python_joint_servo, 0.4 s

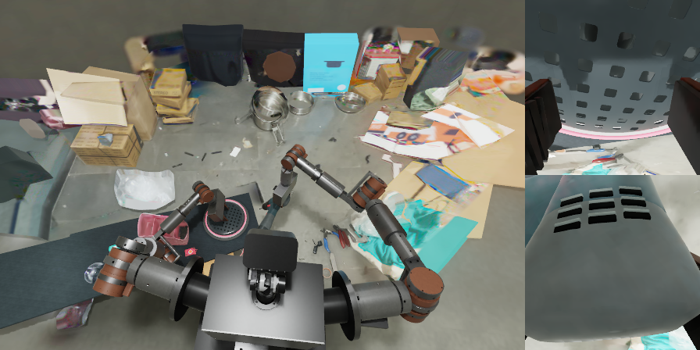R joints -18 91 33 -56 55 105 -4, 466 -53 408, 0 -3 -100, 90 -44 2, 61. L joints -104 -82 115 -100 -29 93 -138, 454 244 218, 3 -34 -94, 100 8 0, 56. Camera -193 10 1540, 57 4 -82, 9 -100 2
right.servo_j([-0.314, 1.594, 0.578, -0.981, 0.961, 1.833, -0.076])
right.gripper.move(0.061)
left.servo_j([-1.807, -1.430, 2.015, -1.743, -0.506, 1.622, -2.407])
left.gripper.move(0.056)

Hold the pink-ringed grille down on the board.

right.servo_j([-0.343, 1.525, 0.582, -1.077, 0.975, 1.842, 0.001])
right.gripper.move(0.022)
left.servo_j([-1.825, -1.417, 2.002, -1.758, -0.528, 1.653, -2.410])
